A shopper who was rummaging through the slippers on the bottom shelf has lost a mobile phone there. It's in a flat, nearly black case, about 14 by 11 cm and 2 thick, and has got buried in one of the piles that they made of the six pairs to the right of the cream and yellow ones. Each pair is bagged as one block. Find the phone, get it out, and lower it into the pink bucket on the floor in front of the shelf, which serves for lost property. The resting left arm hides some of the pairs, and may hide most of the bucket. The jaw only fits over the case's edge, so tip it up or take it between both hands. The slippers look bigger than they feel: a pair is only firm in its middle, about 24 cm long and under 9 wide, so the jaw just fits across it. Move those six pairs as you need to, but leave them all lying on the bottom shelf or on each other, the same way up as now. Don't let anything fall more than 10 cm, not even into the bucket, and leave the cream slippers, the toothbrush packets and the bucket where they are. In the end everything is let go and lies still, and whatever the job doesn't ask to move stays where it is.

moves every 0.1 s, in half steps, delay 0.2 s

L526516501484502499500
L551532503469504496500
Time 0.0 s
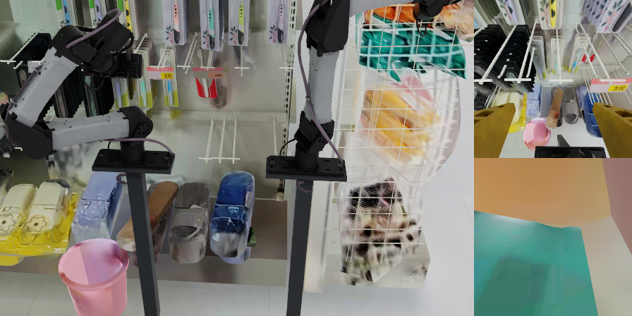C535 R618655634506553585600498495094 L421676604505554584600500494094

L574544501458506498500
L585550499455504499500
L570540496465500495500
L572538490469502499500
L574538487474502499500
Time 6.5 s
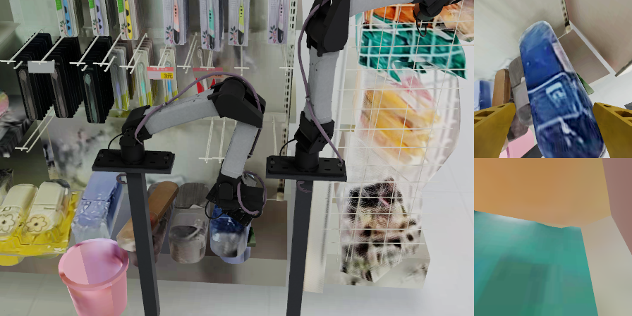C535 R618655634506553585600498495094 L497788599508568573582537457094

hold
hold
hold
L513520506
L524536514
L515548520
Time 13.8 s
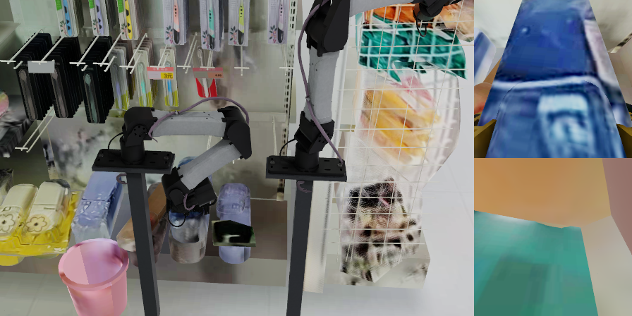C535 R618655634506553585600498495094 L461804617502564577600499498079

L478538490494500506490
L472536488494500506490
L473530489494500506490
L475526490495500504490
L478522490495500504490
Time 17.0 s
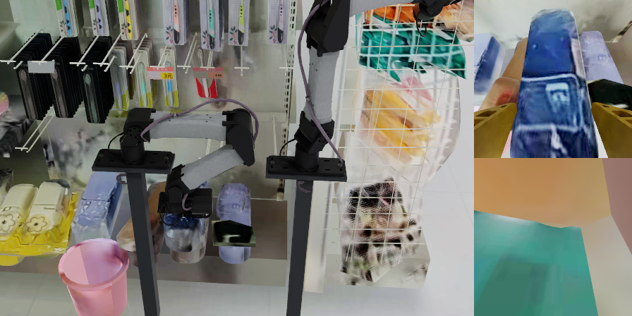C535 R618655634506553585600498495094 L459797607502564577599508491086

L555498496528536516490
L547500498531538526500
L544504496531538533500
L545504494533538537500
L549504492532538538500
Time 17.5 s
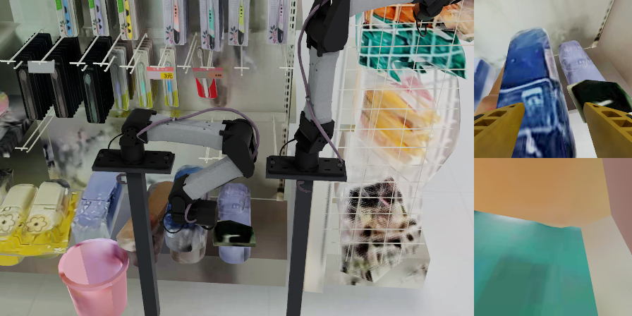C535 R618655634506553585600498495094 L469797606515552584595517473072

L547504491531538540500
L543508490531536543500
L539514488532536546500
L539522485531536547500
L534528485529534551500
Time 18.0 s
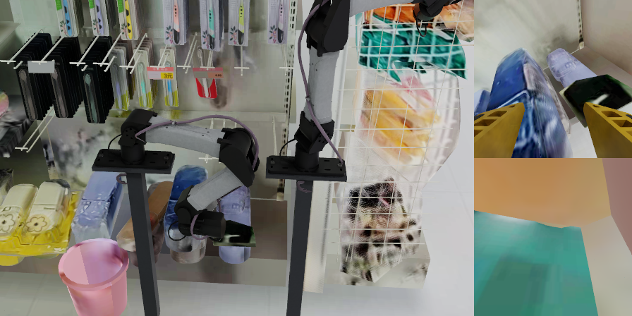C535 R618655634506553585600498495094 L479800605524541588582540459072

L528534483527532552500
L527540482525532553500
L525544481522530553500
L522544481520530557500
L520540482515528556500
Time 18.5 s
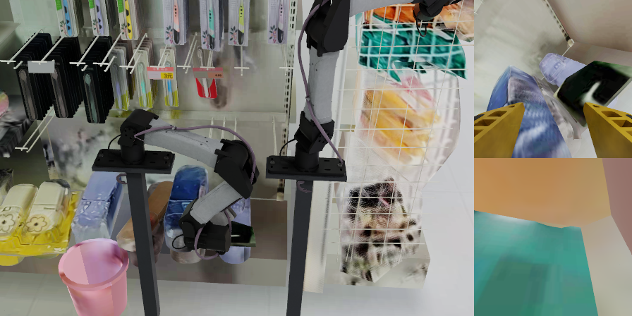C535 R618655634506553585600498495094 L485808602530537588558567453072

L517540482512526557500
L512540482510526557500
L511542481505524557500
L506532484501520542500
L506532487499518538500
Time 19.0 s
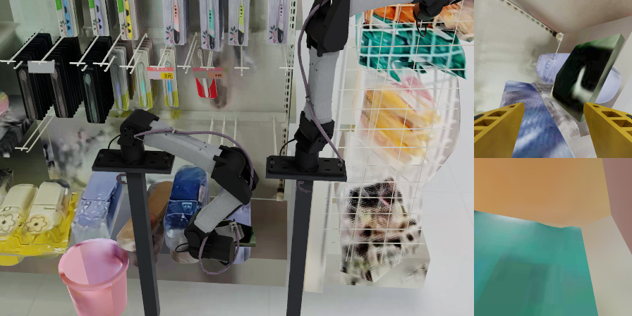C535 R618655634506553585600498495094 L488815600530538587526585454072

L505532489500516536500
L505532489500514539500
L504526491500512529500
L504524493498510525500
L501526496498510528500
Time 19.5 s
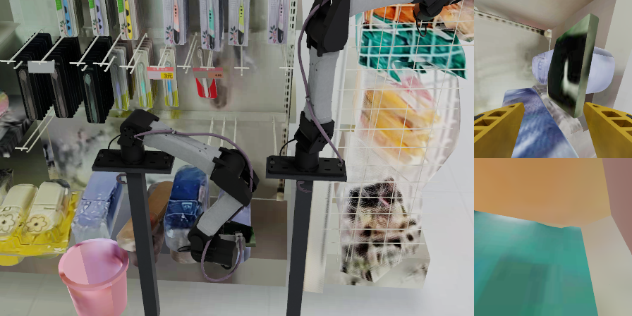C535 R618655634506553585600498495094 L489819599528543586504589455071

L501528496499510531500
L499526497499510531500
L499522497499508523500
L497516498498506518500
L497512498498504511500
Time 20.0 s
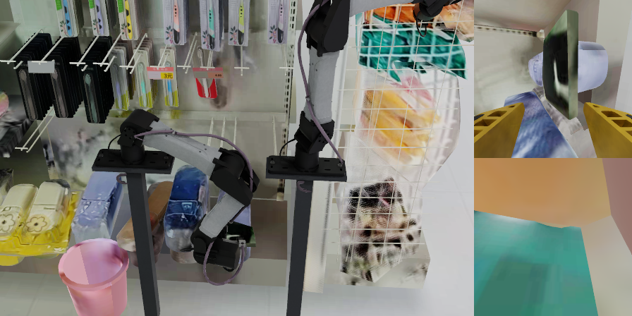C535 R618655634506553585600498495094 L489822599526545585490589456071

L497510498497502508500
L497510498497502508500
L497510498496502507500
L499508497497502505500
L497506498
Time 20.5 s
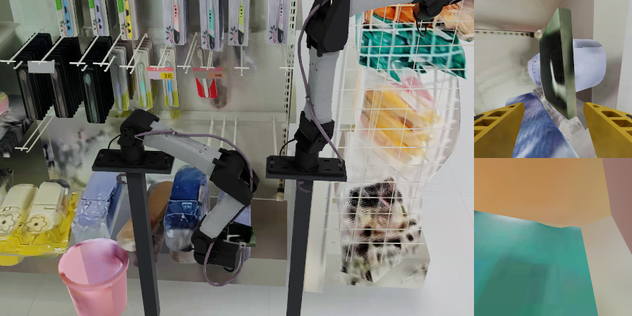C535 R618655634506553585600498495094 L489823598526547585486589456071

hold
hold
hold
hold
L505512513500498500500
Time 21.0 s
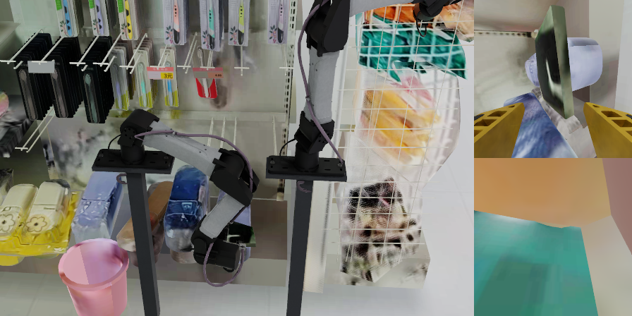C535 R618655634506553585600498495094 L489824598526548584485588455071

L510524528500494500500
L508528539
L506524541
L507520536503502507500
L506518533502504508500
L507514526502504508500
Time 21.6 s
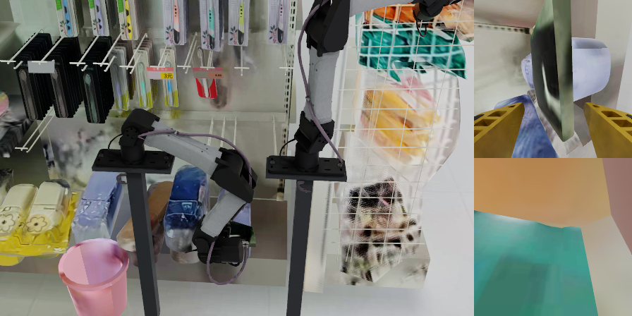C535 R618655634506553585600498495094 L491829605523547585491588454071

L505512521501504510500
L505508511502504508500
L504504505
L514482500500504500500
L526462501499502494500
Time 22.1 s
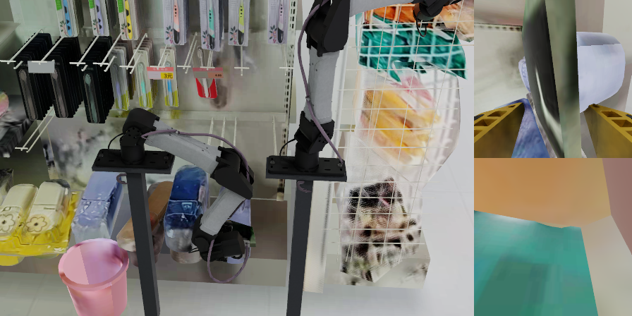C535 R618655634506553585600498495094 L491831609522548585486588455071

L521450502
L528440502500500493500
L536438500499500490500
L533438501500500493500
L518456502501498496460
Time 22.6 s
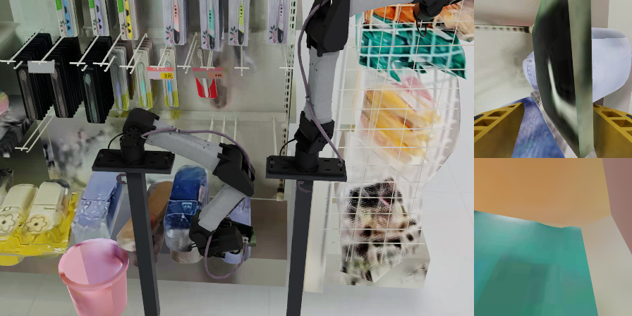C535 R618655634506553585600498495094 L491825609523548585485588454071

L508474503501498498460
L508482503502498497460
L509482504501498496468
L509470497501504496478
L509462487497512498481
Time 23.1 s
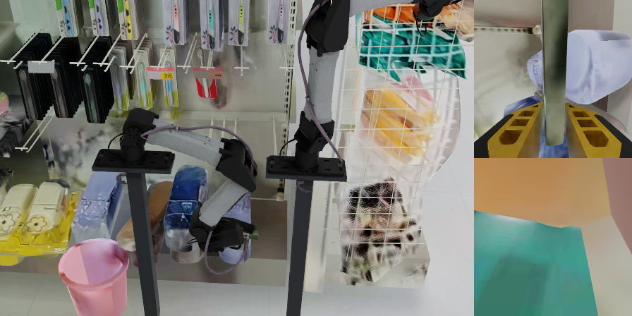C535 R618655634506553585600498495094 L491822609523547585485588456020

L507456471496520499483
L510452461498524499483
L520458467501518496483
L529464481503508492490
L533468494504502491490
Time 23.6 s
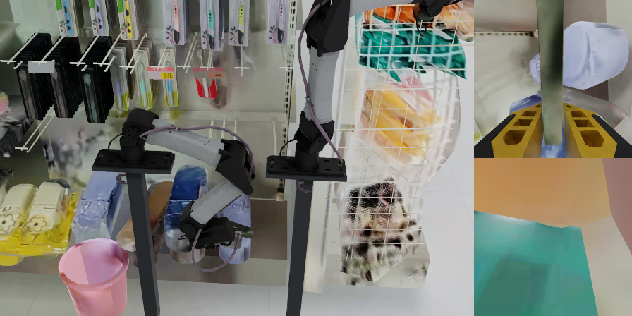C535 R618655634506553585600498495094 L486818605530550581477586455018

L534468496504500491490
L529468496504500491490
L528470497504498491490
L526474498504498491490
L514482500504498493490
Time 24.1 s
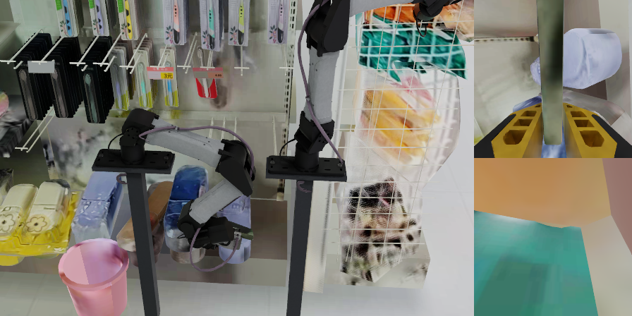C535 R618655634506553585600498495094 L489816604532551580477586455018

L501488503505498496490
L494494506
L495498504
L496500502
L496502502
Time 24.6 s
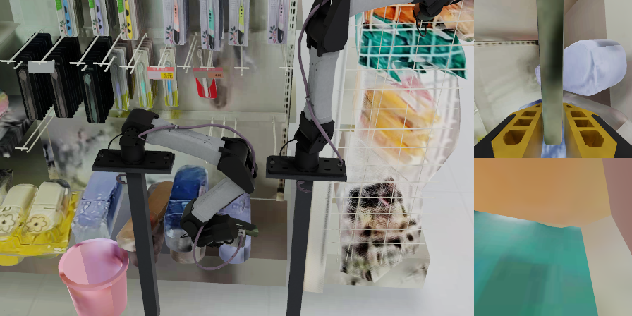C535 R618655634506553585600498495094 L491814604533548581480588456018

L497502501
L497504501
L497504501
L497502501
L497502501
L497504501
L497502501
L497502501
L512470489484502506490
L525438478471506512490
L533414472458506515490
L547410469450502510490
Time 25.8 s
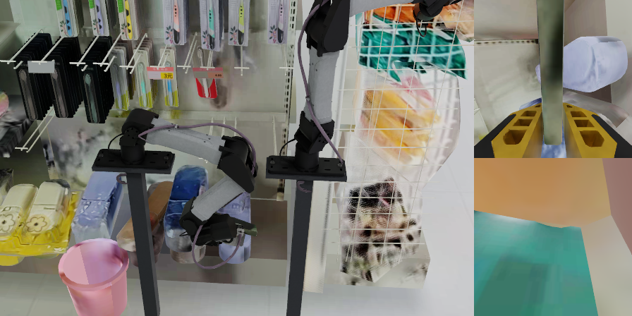C535 R618655634506553585600498495094 L488810604530553579473585454018

L529414471447500515490
L505418472444500518490
L487420472443502520490
L484418470443502517490
L476418467443504517490
